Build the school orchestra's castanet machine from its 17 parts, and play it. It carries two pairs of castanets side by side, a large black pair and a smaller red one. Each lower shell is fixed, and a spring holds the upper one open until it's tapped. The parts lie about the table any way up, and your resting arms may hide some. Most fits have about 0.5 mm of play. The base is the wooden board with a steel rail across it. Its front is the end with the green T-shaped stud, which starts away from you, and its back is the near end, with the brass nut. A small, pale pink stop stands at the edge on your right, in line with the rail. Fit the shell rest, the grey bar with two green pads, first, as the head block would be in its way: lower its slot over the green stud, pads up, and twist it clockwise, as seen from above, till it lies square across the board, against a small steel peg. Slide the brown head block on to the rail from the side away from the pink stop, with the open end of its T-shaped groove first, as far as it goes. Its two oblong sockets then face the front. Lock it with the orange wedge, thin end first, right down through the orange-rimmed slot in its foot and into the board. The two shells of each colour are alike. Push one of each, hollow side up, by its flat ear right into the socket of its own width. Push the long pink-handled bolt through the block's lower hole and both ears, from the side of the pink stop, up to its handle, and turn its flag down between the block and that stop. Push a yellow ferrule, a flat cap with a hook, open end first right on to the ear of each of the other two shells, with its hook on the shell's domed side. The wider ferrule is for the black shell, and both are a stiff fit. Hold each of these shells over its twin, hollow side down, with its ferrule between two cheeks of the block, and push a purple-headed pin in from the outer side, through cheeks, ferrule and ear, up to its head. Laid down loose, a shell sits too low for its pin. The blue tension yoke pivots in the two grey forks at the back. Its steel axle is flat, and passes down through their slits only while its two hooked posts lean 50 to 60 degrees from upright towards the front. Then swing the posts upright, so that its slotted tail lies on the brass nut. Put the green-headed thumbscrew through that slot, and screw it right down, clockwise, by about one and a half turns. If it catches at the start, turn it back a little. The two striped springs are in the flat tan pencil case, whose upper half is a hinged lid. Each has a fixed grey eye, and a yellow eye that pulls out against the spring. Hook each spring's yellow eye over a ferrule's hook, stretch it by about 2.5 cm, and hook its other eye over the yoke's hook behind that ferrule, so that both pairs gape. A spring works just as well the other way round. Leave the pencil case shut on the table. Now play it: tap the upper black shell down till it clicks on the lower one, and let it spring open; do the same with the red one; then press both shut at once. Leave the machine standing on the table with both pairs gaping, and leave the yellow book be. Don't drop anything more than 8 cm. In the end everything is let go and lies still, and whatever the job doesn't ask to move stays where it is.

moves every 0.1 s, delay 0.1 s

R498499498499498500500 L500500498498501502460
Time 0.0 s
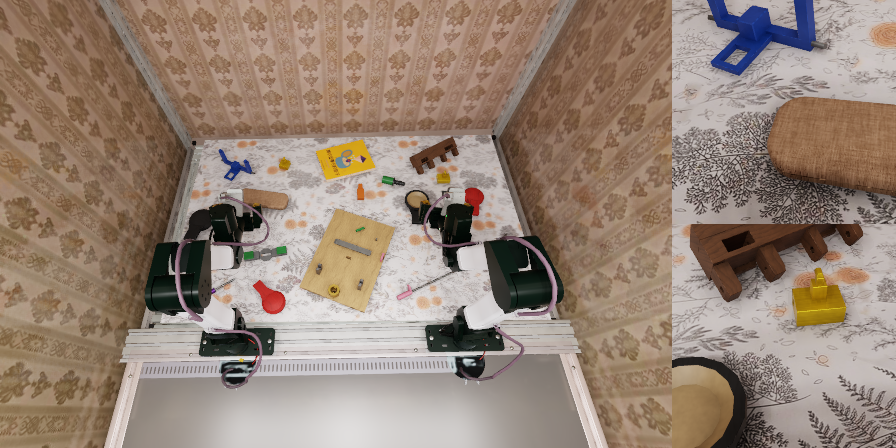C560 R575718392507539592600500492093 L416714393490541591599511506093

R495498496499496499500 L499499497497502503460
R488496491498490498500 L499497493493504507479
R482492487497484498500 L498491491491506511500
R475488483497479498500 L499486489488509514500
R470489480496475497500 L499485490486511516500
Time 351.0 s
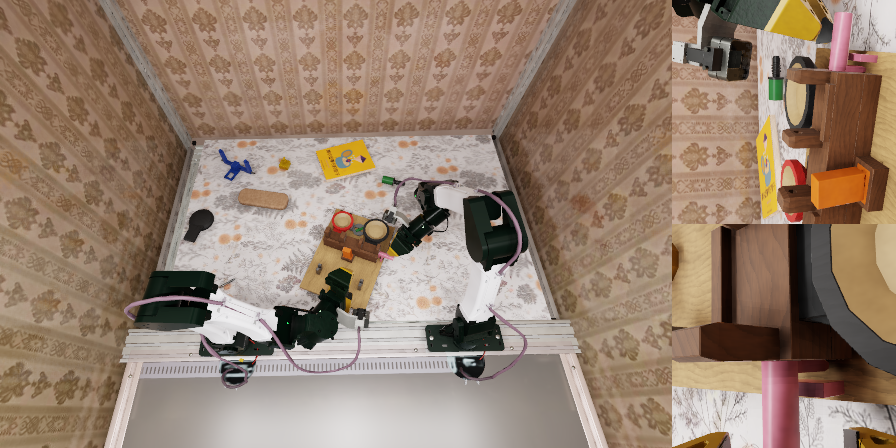C560 R533725355431563464526568568039 L502706324556529578496594467092

R520489500499500495500 L472493514494492509500
R521491500502502493530 L474493513493492509500
R522493500504503492530 L471495514491491510500
R526492503506505490515 L465489518490490509500
R522492501505504491500 L475489512491493505500
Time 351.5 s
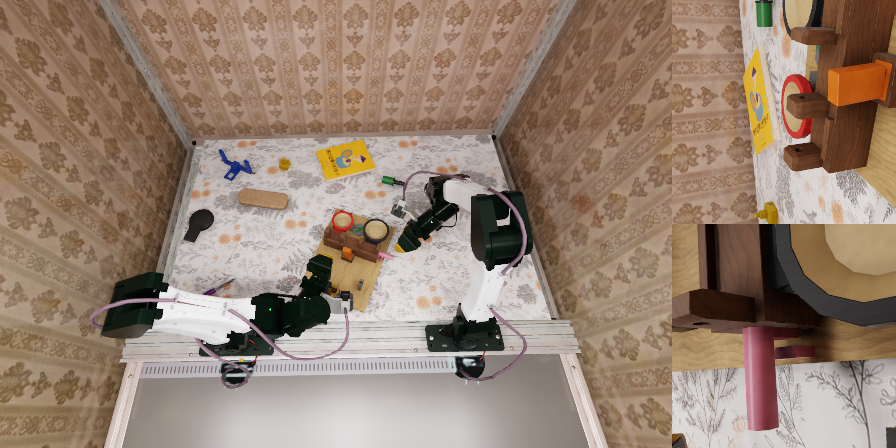C560 R539722358432566468531566569068 L489701332541539582493592460092

R521495501506506490500 L474493510490494505500
R522498501506508489500 L472496511488493507500
R525500504508511487500 L466490515487491506500
R521501505507509489500 L477490510490494503500
R521502507509510489500 L476492508489494503500
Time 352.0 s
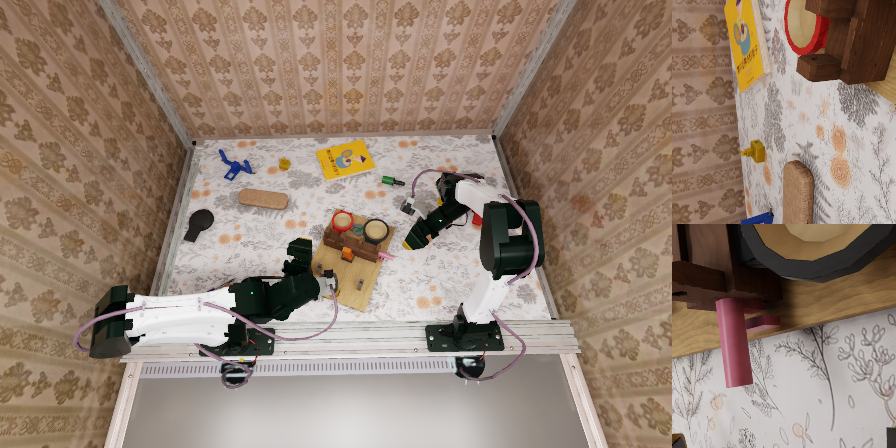C560 R545720360435573478541558570068 L476696339527548583496587451092

R522503509509511489500 L472495510487494503500
R525503510511513488500 L467490514486491502500
R527501513512515488500 L466487515486491500500
R528501514513516488500 L468490513485492501500
R527501515513516489500 L471493511485494501500
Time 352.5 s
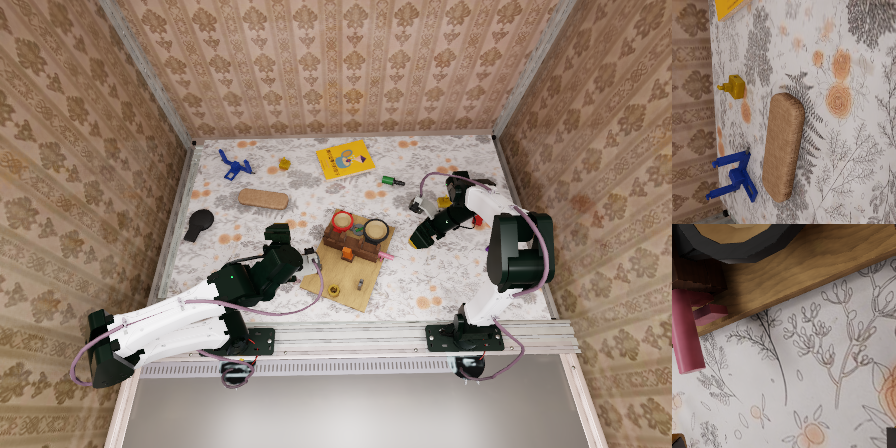C560 R551720362440580493555547569068 L462692347512559580506580441092

R527501516513516489500 L471495511485495500500
R527501517514517489500 L472495511484495499500
R526501516513517489500 L477496511485496499500
R527499517514518490500 L478495512486497497500
R528498519515519490500 L478498513485496496500
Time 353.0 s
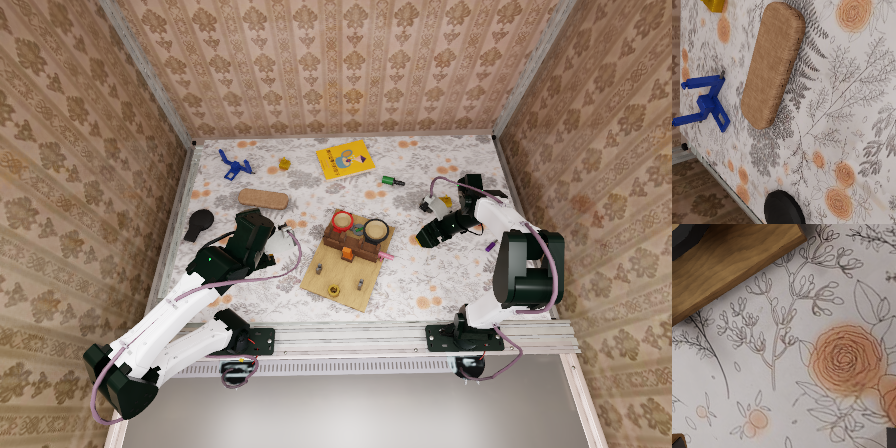C560 R558720365447584511569535563068 L445688354498569572520571433092

R527498519514518491500 L480499511486497496500
R528497520515519491500 L481497513487496494500
R529496522516520491500 L479498514487495493500
R527496520515518492500 L482497513489496493500
R528494521517519492500 L481498514489495492500
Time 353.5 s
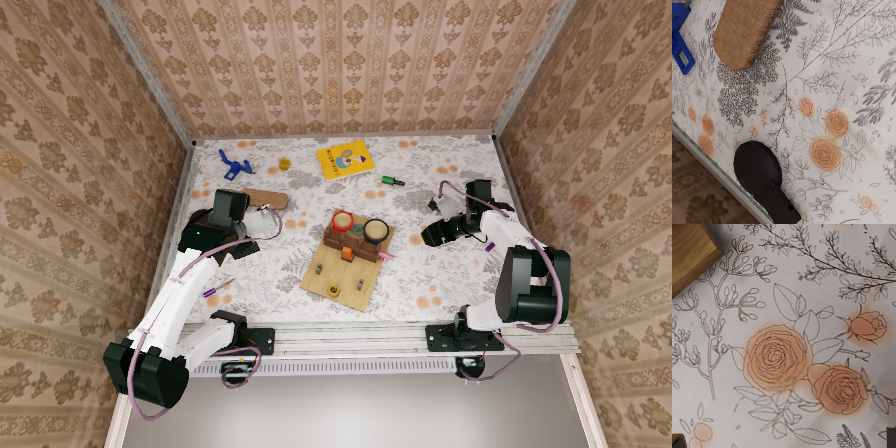C560 R565721368456585529581524553068 L431689361489580559536559427092

R530493523518521492500 L480500515488494490500
R528493520517519493500 L483500514490495491500
R530490523518521493500 L481501515490494490500
R532489524520522493500 L480502515490493489500
R528489522518520494500 L485502514492494489500
